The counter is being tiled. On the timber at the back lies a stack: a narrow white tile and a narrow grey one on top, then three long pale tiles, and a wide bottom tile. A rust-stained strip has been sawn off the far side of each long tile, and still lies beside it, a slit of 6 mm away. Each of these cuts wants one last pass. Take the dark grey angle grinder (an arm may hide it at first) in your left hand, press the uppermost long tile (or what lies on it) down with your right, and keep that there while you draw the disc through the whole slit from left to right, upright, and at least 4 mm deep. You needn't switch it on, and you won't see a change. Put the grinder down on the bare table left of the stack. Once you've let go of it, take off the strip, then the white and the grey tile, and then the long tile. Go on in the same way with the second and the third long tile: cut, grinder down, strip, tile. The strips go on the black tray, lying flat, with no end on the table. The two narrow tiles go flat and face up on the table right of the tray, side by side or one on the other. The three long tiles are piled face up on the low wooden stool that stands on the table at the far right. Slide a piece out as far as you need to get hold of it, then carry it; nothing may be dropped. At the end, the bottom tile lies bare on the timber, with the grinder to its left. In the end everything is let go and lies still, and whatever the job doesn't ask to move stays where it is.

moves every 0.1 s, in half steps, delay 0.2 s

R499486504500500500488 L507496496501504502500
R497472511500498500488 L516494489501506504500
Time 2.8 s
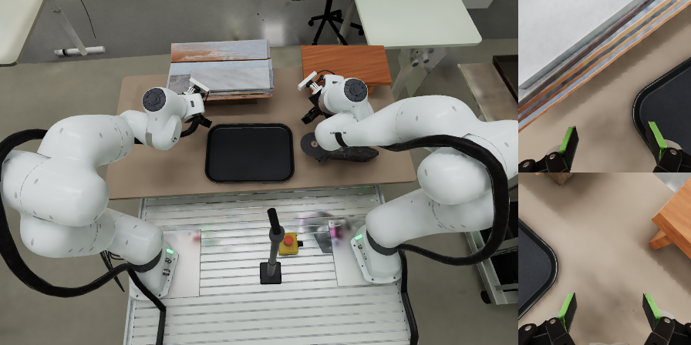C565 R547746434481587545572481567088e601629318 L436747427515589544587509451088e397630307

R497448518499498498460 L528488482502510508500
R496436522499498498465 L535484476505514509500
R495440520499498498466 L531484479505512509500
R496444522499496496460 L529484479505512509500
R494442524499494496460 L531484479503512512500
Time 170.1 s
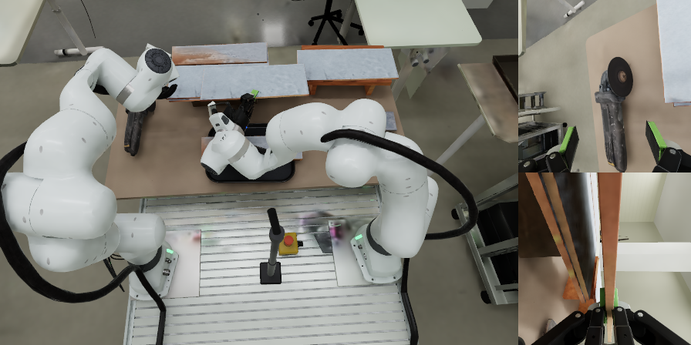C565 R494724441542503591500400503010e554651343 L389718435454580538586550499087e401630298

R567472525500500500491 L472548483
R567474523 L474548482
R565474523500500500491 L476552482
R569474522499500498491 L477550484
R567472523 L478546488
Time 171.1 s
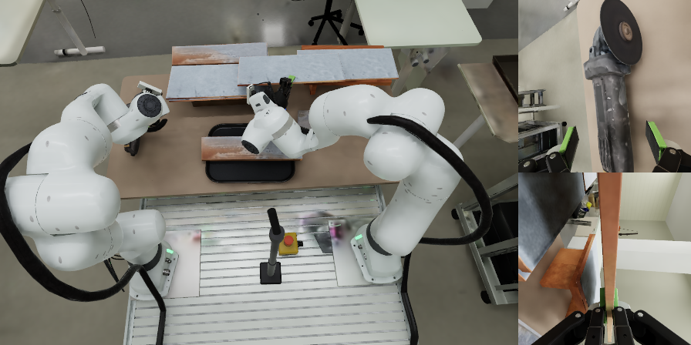C565 R527720454543510590500401511010e574638340 L375744422453579539586552499087e402630299

R563474524500498500491 L502498508
R567472525500500500491 L503496510
R567474525 L505496509
R565474525499500498491 L505496509
R563476524 L505496509
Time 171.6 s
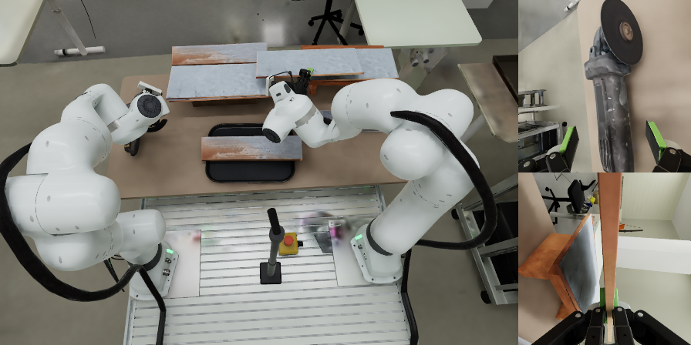C565 R546718461543514589500401515010e584634337 L375744422453579539585552499087e402630299

R565476525498500499491 L502496508
R567474525 L502498506
R565476525498500501491
R564482521498500499491
R565488517493500498491
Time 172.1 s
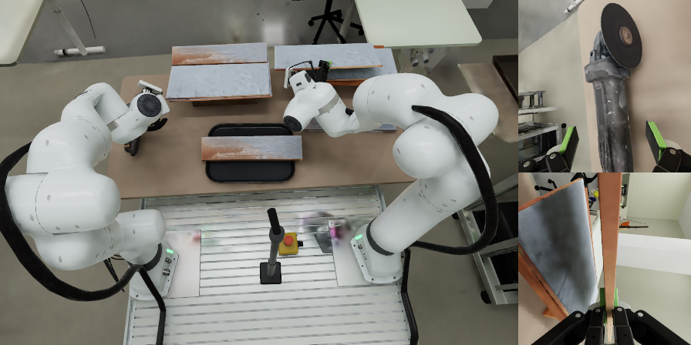C565 R563716468544518588500402520010e592632335 L375744424453579540586551499087e402630300

R564492513493500498491
R538486508
R527488507500500500491
R524496506498502499491
R538500508
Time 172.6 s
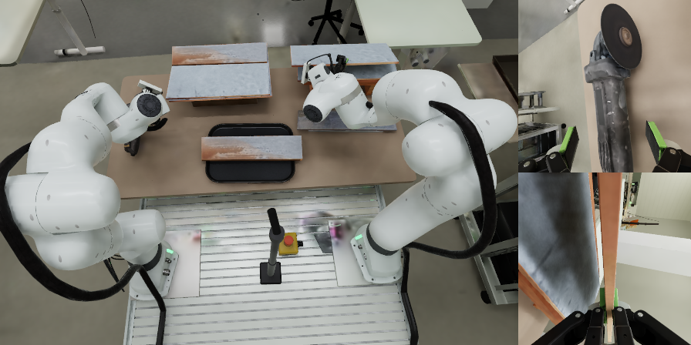C565 R577718472544524586500404527010e597631333 L375744424453579540586551499087e402630300

R533496507498502501491
R518490505
R512490505500500500491
R511484503
R505490503
